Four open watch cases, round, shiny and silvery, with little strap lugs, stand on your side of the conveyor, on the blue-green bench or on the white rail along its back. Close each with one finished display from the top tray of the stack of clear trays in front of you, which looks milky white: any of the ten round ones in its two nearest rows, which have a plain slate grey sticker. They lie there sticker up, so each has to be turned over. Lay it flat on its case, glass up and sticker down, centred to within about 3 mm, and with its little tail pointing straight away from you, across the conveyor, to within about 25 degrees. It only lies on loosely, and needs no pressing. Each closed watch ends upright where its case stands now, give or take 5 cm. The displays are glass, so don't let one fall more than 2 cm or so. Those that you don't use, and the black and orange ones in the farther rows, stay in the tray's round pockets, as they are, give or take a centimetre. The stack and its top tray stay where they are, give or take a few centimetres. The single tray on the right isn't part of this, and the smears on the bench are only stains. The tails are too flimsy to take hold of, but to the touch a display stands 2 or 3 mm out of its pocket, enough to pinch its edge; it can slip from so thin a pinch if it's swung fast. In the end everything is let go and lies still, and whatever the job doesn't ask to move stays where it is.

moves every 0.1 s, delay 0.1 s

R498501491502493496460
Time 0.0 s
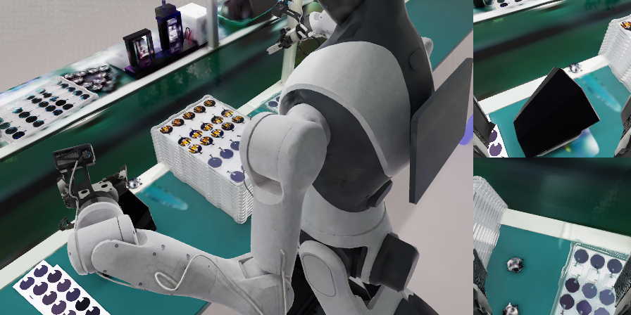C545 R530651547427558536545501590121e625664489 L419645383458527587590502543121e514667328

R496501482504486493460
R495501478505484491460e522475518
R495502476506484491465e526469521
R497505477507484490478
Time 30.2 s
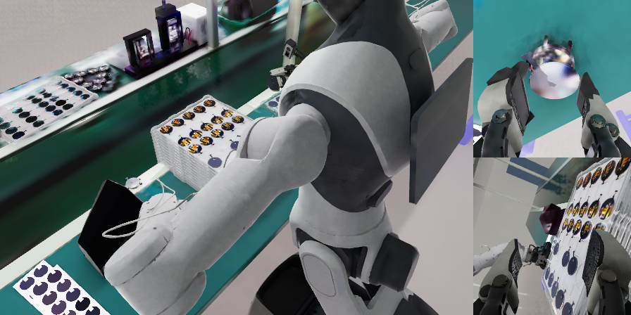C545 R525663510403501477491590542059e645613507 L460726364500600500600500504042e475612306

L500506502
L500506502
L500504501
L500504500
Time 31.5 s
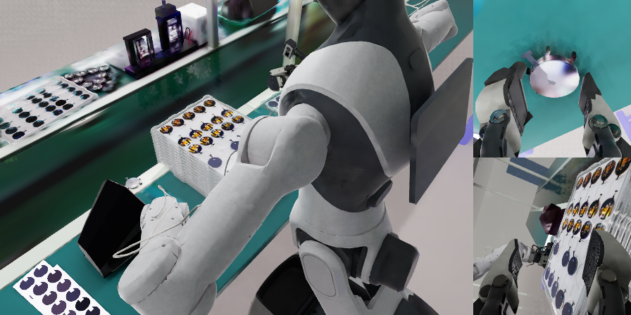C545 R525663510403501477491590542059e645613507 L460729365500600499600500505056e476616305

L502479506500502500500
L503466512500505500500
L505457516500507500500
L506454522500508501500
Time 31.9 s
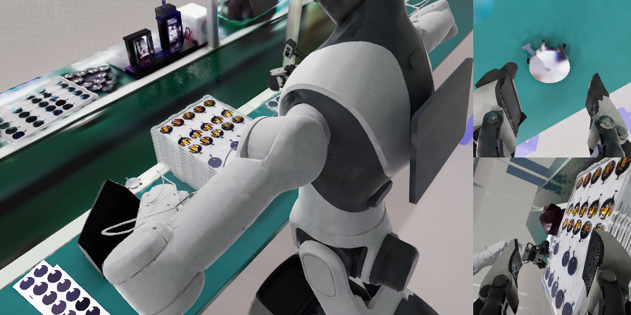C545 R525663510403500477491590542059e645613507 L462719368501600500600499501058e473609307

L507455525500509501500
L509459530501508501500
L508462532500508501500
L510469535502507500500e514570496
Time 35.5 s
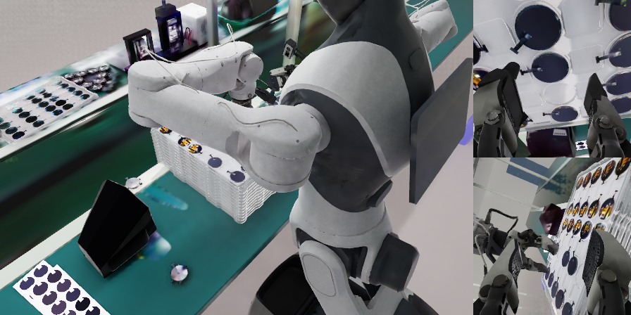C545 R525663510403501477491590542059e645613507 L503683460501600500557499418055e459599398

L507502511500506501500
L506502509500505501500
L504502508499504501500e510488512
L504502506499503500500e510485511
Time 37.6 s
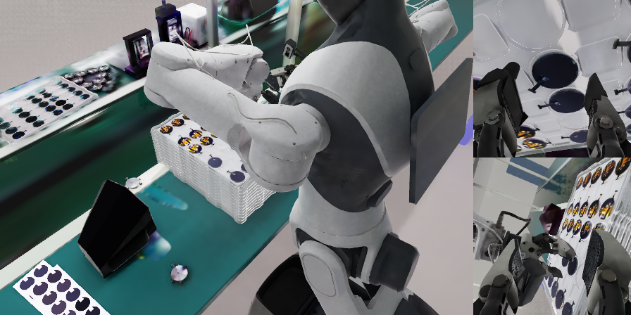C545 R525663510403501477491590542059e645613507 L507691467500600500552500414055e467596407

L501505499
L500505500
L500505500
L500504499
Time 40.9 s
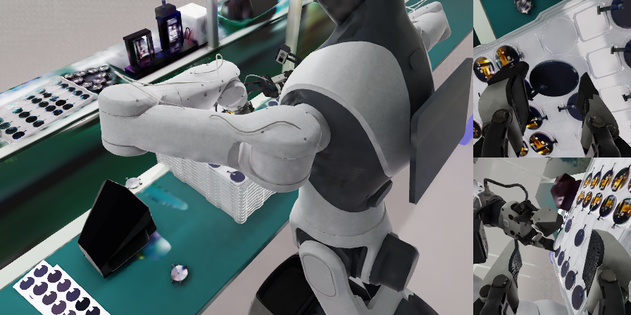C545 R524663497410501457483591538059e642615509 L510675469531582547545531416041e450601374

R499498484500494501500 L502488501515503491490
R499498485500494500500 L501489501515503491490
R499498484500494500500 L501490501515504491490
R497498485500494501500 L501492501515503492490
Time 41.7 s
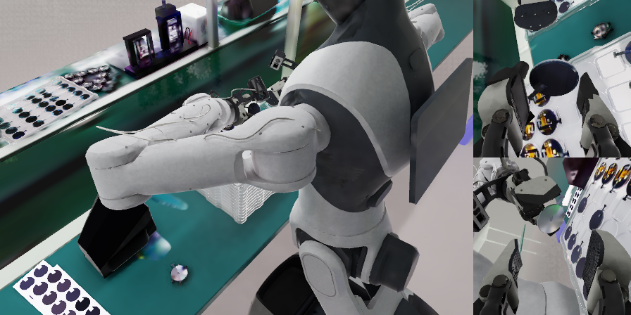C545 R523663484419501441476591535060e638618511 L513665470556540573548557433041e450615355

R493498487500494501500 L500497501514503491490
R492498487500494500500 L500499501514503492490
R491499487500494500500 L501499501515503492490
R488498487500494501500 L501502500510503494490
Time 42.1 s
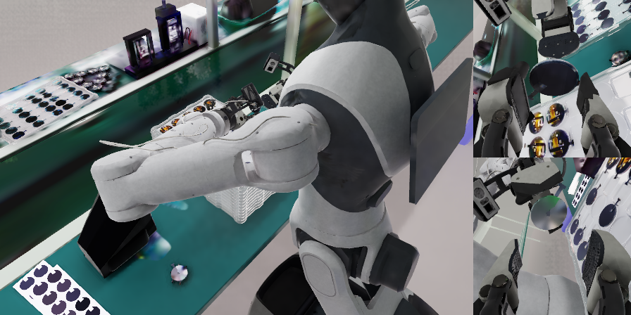C545 R521663479425501434473591532059e634620513 L513663471563514576552565445041e451620353

R488499487499494500500e487514504 L501503500505502496490
R489499488499495500500e489513502 L500500501504501497490
R491500490499496500500 L500500501504501498490
R493500492500496500500 L500500501503500499490e503509500
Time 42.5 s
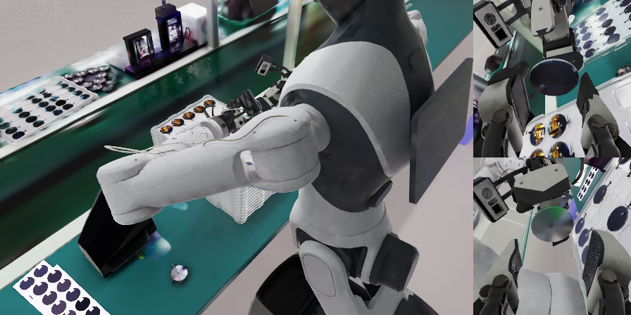C545 R517663475429500429470591530059e631624515 L514663471565507576554566447041e452624354

R493499494 L500500501503500499490e503508499
R494499495500498501500
R495499495 L499500501502501499490
R495498495500498500500 L500499501503501499490
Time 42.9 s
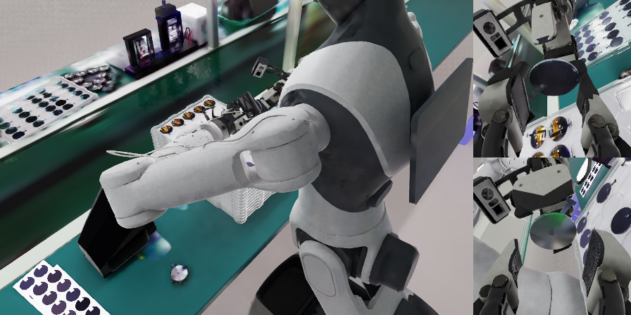C545 R515663472432500427469591529060e627625516 L514663471566503575555566449041e453626355

R495498495500498500500
R495499497 L500499500
R497500499
hold
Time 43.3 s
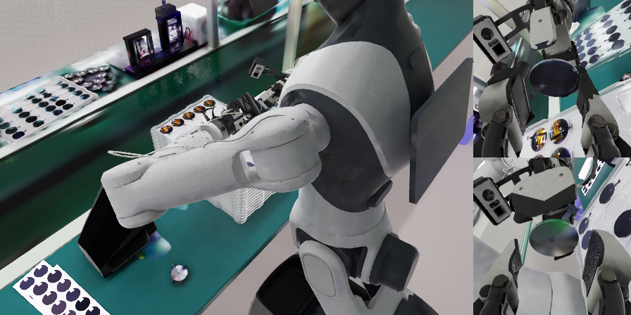C545 R514663471433500425468591528060e626626516 L514663472566501575556567450041e453627355

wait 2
R498499499
R498499498
R499499498500499500470
R500499499500499500470
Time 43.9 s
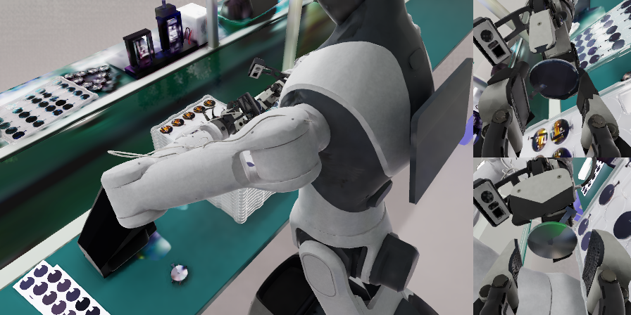C545 R513663470434500425468591528049e625626516 L514663472566501575555567450041e453627355

R499500500500500500481
R500500500500500500489
R500500500500500500489 L500500500501500500514
R500500500500500500489 L500500500501500500514
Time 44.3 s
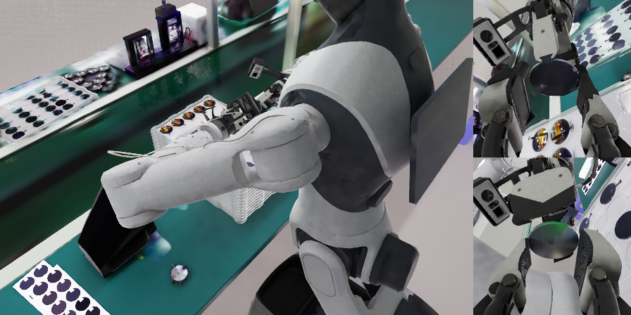C545 R513663470434500425468591528042e626626516 L514663472566501575555568451044e453626355

R507503507504500496490 L497502497495500504510
R514506513509500492490 L495502493491501508500
R518509516512501489490 L493499493489501511500
R520512515514501488490 L493500493487500513500
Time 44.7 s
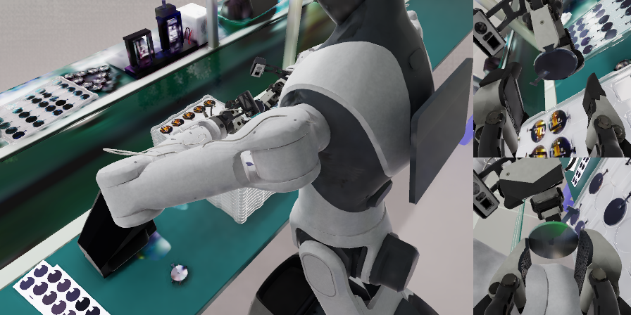C545 R518666474435516426479590538042e630622515 L512665469566517573548566442053e452622353

R520514514515501487490 L493499493487500514500
R519514513514501487490 L494499493487501513500
R519514511514500488490 L494500494488501513500
R519516511514500488490 L493501495488501514500e498489503
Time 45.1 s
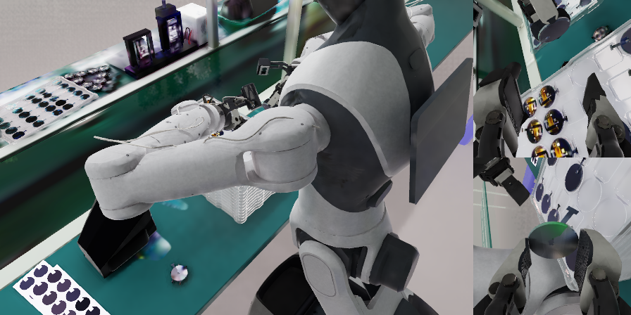C545 R526674480440544433496582557042e636617513 L509666466560544567535560428053e450614352

R519517510514500487490 L494502496487501514500e498491508
R518517510514500487490 L497502498488500513500
R517517509514500488490 L498504498488501513500
R517518508514500487490 L499506498487501513500
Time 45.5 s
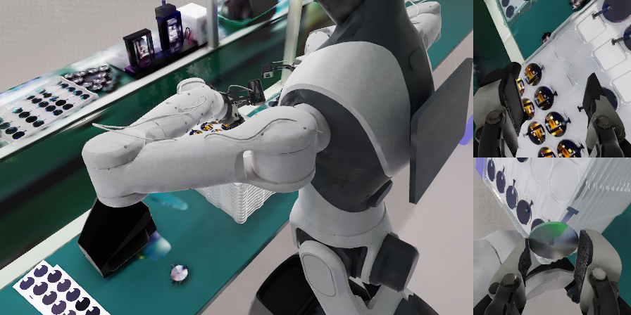C545 R534682485451568446511567573042e639615512 L506669464549568554523550416053e449608357

R517518507514500487490 L498507500487501513500
R516518507514500488490 L498509499486501513500
R516519506513500487490 L497509499486501514500
R516520505513499487490 L498508499487501514500
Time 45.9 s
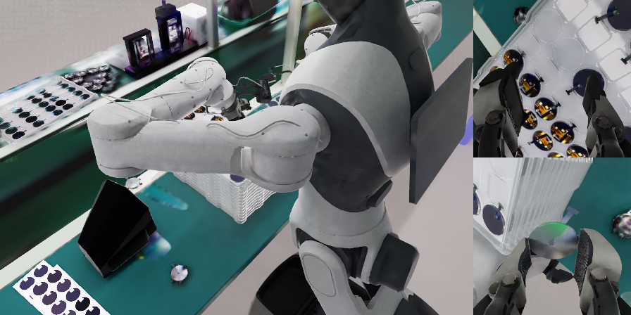C545 R541690490465586463525546585042e638615512 L505672462534586537514534407053e450602370

R515521504513499487490 L497508499487501514500
R515522503513499487490 L496509497486501513500
R513523503513499487490e483516506 L495509497486501514500
R513523502513499487490e480519507 L495509497486501514500
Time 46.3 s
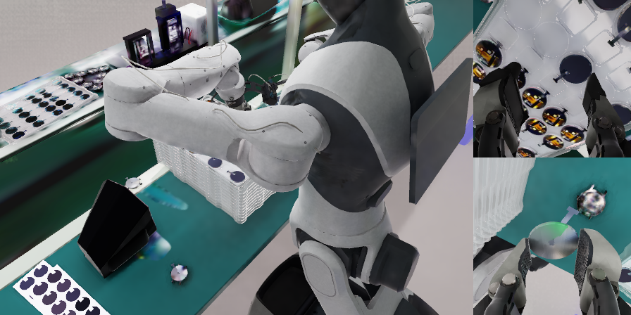C545 R547700495483597484532520593042e633618514 L504676461517597518509516402053e454594384

R511523498508499490490 L494511497490501510500
R508519498504499494490 L493512496494500507500
R508517501503500495490 L494512494495500505500
R507514501503500496490 L496509496496500504500
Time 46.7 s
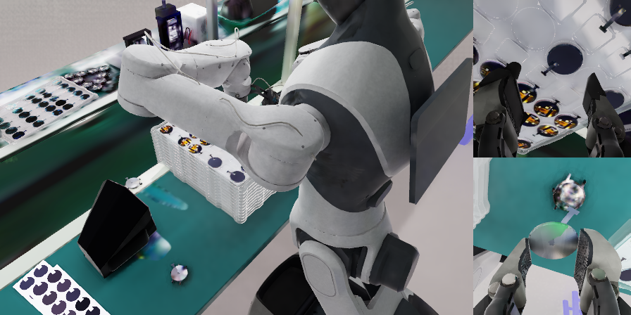C545 R550707495493600494533508594042e628622516 L502680459506600507506507400053e458590393

R506511500502500497490 L496507497497500503500e506492507
R505509500502500497490 L496506497498500502500e506491506
R505508500502500497490 L496505498498500502500
R504507499 L497505499
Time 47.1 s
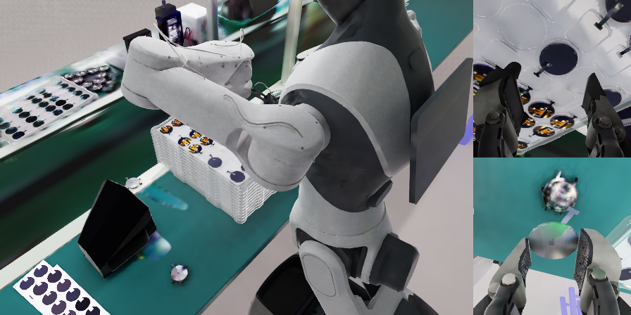C545 R552711496497600498533503594042e627624516 L501682458503600503506503400053e460588396

R504506500501499498490 L498504498498500502500
R504506501 L497505498
R504506500501500498490 L498505498498500502500
R503505500 L498503498e504494504
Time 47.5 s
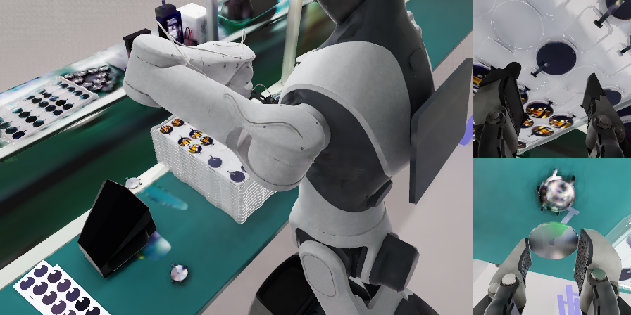C545 R554713497499600500533500594042e626625516 L499684457500600500506500400053e461587397

R501503498 L500502499e503494502
R501501499
hold
hold
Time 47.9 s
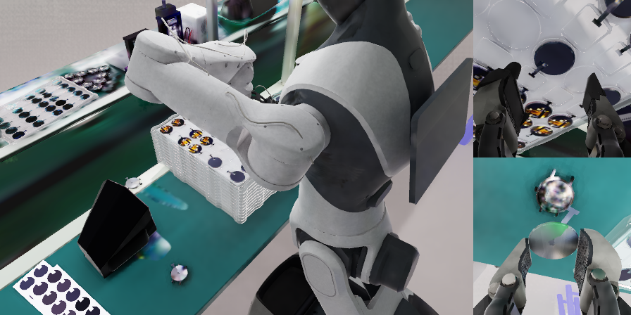C545 R554714497500600500533500594042e625626517 L499684457500600500506500400053e462587398

hold
R499513501 L499507500
R497523501 L499513500500501500500
R498521500 L500513499
R497516499 L501510499500502499500
R497515500 L500509500
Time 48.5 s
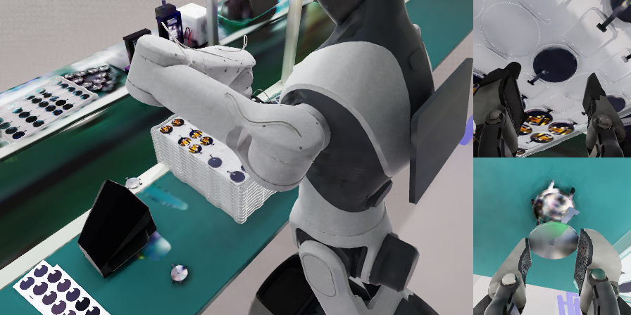C545 R553721498500600500533500594042e623628517 L499688457500600500504500400053e462588399

R497513500 L500508499e502499503
R498510500 L500506499e504496504
R498508500 L498505500500502501500
R499507500 L498504500
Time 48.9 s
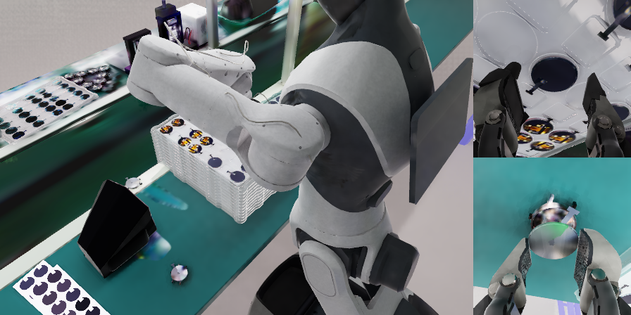C545 R552726498500600500533500594042e621630516 L499691457500600500503500400053e462589399

R499506500 L500504499
R499506499 L500504499
R499505499 L500504500500501500500e504495504
R499505499 L500504500e505493505
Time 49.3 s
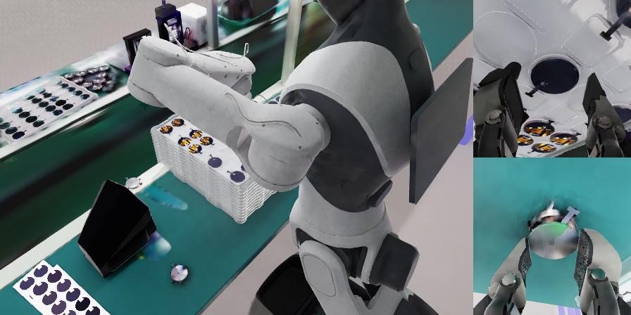C545 R551728498500600500533500594042e620631516 L500693457501600500502500400053e462589400

R499505500 L498502500
R499503499
hold
hold
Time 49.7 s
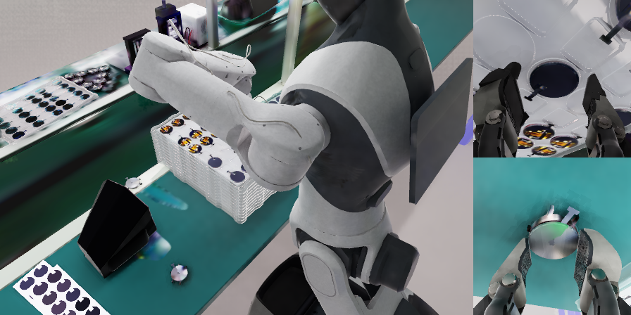C545 R551729498500600500533500594042e619632516 L499693457500600500501500400053e463588401

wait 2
R500500500 L500501500500500500490
R500500501 L500501500500500500490
R501500501500500500519 L500500500500500500488
R501500501500500500519 L501500499499500500493e504494504
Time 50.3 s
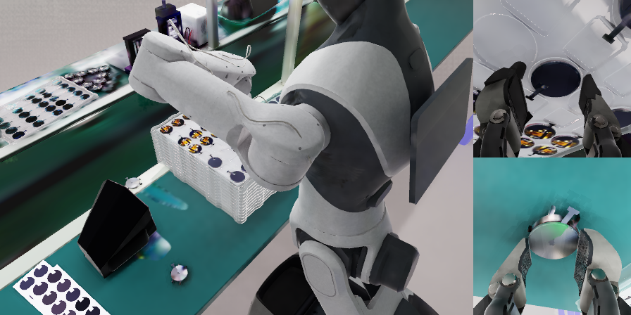C545 R551729498500600500533500594043e620632516 L499693457500600501501501400044e463588401

R500493500496500503514 L501501499499500500487e505492504
R499486500492500506500 L500501499500500500488
R499478502491501509500 L501496500500500500489
R498473502489501510500 L501491500500500500489
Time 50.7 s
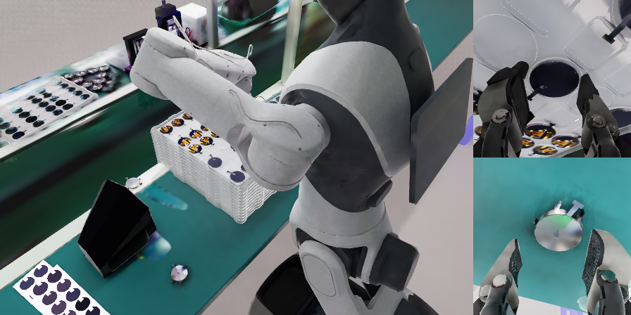C545 R550724497492599490532512594059e625628515 L499693457500600500501500400042e463586400

R497468501488501510500 L502483503506500494489
R495465502489502511500 L503477505512499488490e481492467
R492464501490502511500 L502476505513498486490e479495461
R491464501490502511500 L503477504513499487490
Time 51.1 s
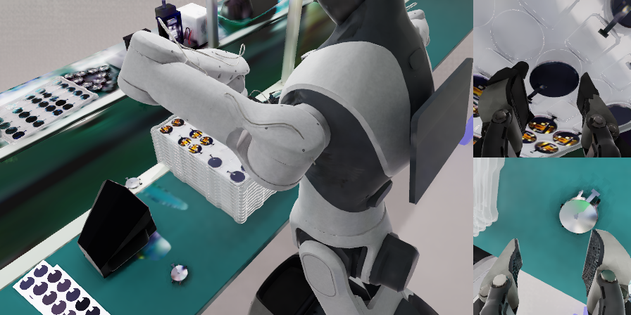C545 R549713495479594473529532590059e633622514 L500687458511599510502510401042e459585392

R489464499489501511500 L505480505514498486490
R489465499489501511500 L506482504514498486490
R487466498489501511500 L506484505513499486490
R486467498489501510500 L507484505513499486490
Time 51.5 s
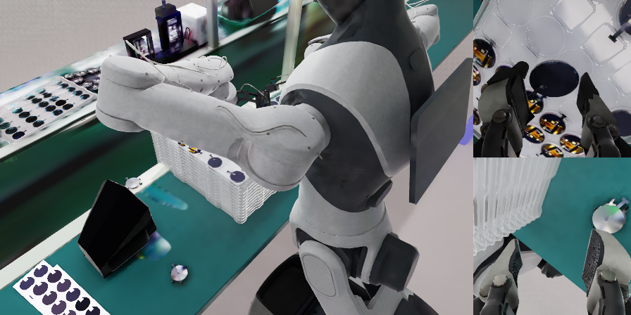C545 R543696492463581455522555581059e639617511 L502678460531589533509531405042e452589375

R485467497489501510500 L507485505513498486490
R485467496489501511500 L507486505513499485490
R484469495489501511500 L507487506513499485490e495523474
R482470494489501511500 L507488506513499486490e497523476
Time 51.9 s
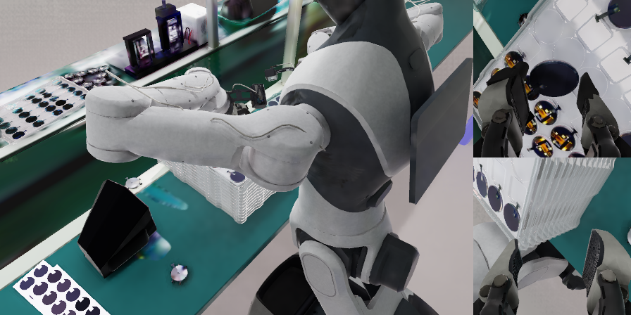C545 R538685489453568444514569571059e640616511 L504673463545575548518545412042e449595364

R481470493488501511500 L509488506513499485490
R480470491488500511500 L509489505513499486490
R480473490489500511500 L507491506513499486490
R480475489488500511500 L507491506513499486490
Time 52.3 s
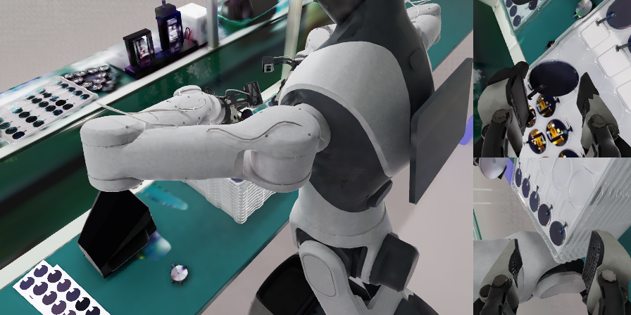C545 R530672485443548433503582557059e638617512 L507668465558553562530557423042e449604357

R483481489488500510500 L507493507513499486490
R484486489488501510500 L509493507513499486490
R486491488487501510500e492517501 L509495507513499486490e503527500
R487494487487500510500e490520501 L510495506513500486490e505530503
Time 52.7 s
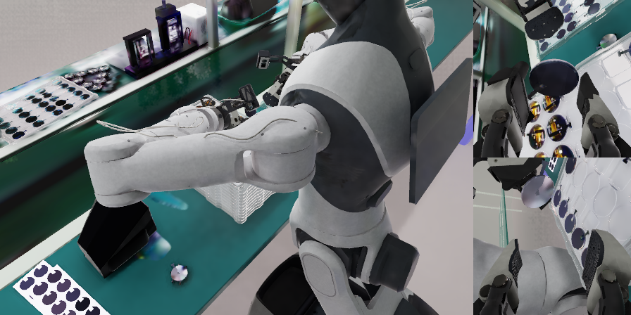C545 R523664481436526427489590541059e635620513 L510665469564527572544564437041e450612355

R487498486490500508500 L508497505510500489490
R488500486493500505500 L506499504506500493490
R490500488495500504500 L504497503505501496490
R492500490496500503500 L504497502504501497490
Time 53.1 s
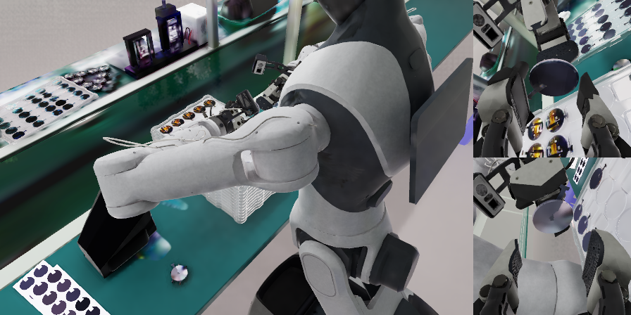C545 R517663475434508425479594529059e631627514 L512664470566509575554564445041e451621355

R494500492497500502500 L503497502503501497490
R495500494498500502500 L504497502503501497490
R496500495498500502500 L503496503503500498490
R496500495498499502500 L503497502503501498490
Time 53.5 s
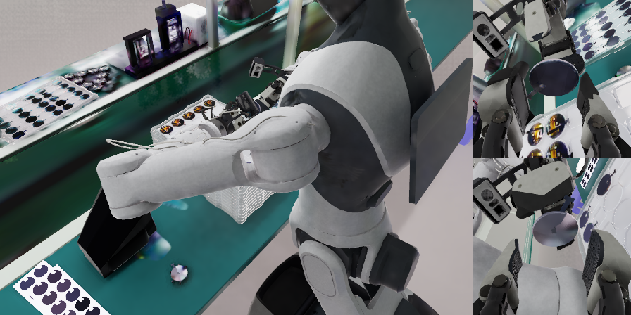C545 R515663473434504425477594526059e629629514 L513664471566505575556564447041e451623356

R496500495498499502500 L503497501503501498490
R496499495498500502500 L502497502503500498490
R497500497 L503496501
L502497501
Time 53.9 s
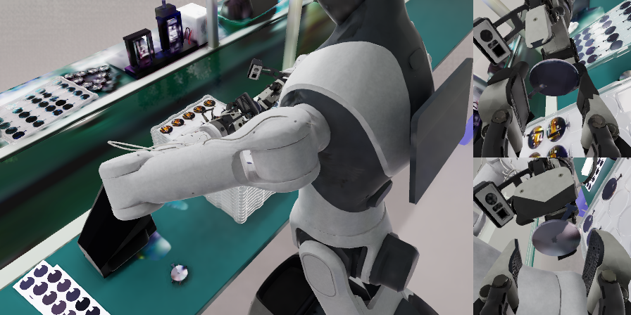C545 R513663471434501425474594523059e627631514 L513664471565501576558564449041e452624357

L502497501
L502496501
L502496501
L501497500
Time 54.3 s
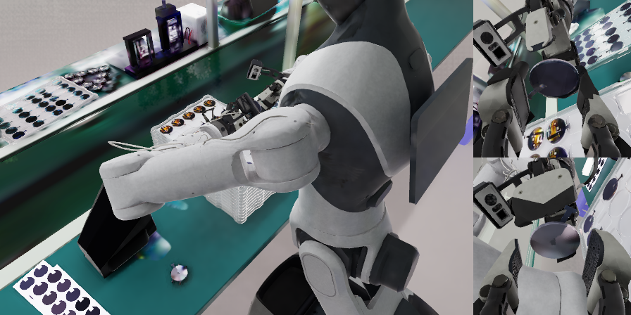C545 R513663470434500425474594523059e627631514 L514664472566500576558564450041e452624357

hold
hold
hold
R500500500500500500470
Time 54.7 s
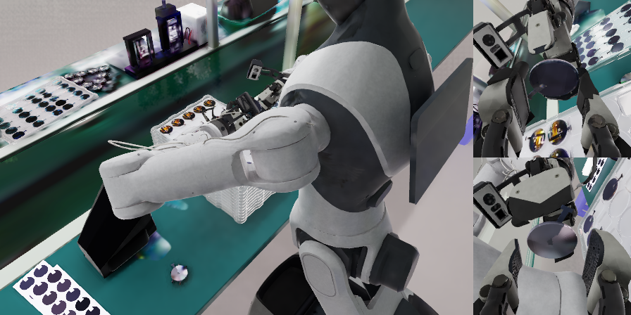C545 R513663471434500425474594523059e627631514 L514663472566500575557565450041e452624357

R501500500500500500470
R501500500500500500481
R500500500500500500489
R500500500500500500489 L500500500500501500514
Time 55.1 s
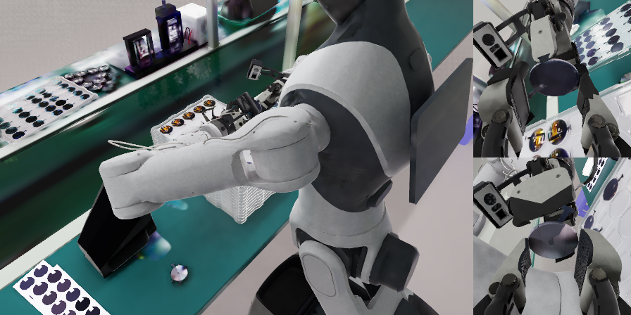C545 R513663470434500425474594523042e627631514 L514663472566500575557565450041e452624357

R500500500500500500489 L500500500500501500514
R506501508503501496490 L496500496500500500510
R512502515507501492490 L491501491
R515502521511501489490 L486501485
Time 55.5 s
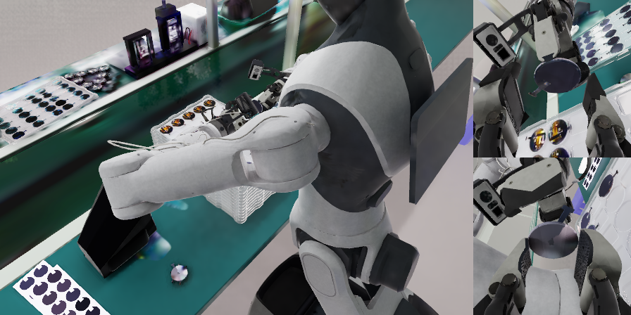C545 R516664473434508425481594527042e630628514 L512663470566500575558565450054e452623355

R515503523512502488490 L483501481
R514505524513502488490 L482502480
R512507524513502488490 L483502481
R510508523512502488490 L487501485
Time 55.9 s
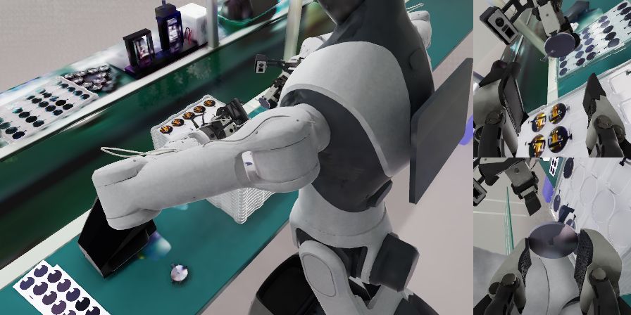C545 R521668481436531430497591542042e634622513 L506663463566500575557565450054e452621349

R509510522512502488490 L490501489
R507512522512501488490 L495501494
R506513521512501488490 L498501498e502503496
R503514521512502488490 Le502504497
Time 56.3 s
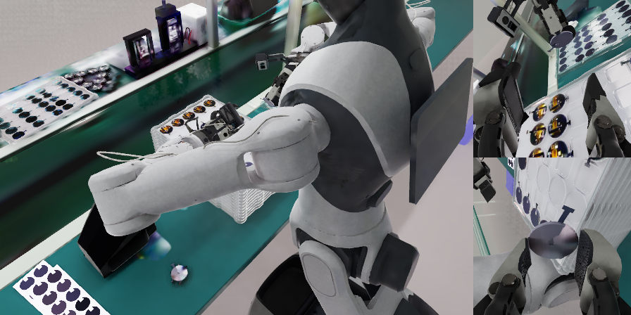C545 R525674491442555439516580558042e636619513 L503663459566500575557565450054e452620346

R502515519512502488490
R501516518512501488490
R500517517512501488490
R499518515511501488490
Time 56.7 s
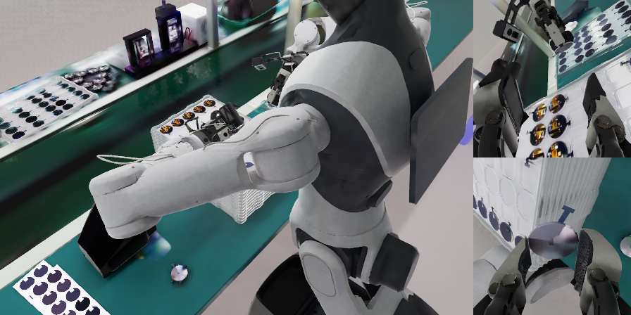C545 R527682500454575453532563571042e632620515 L503663459566500575557565450054e452620345

R499519514511501488490
R497520513511501488490
R497521511511501488490e477514506
R496522510511501488490e475515505
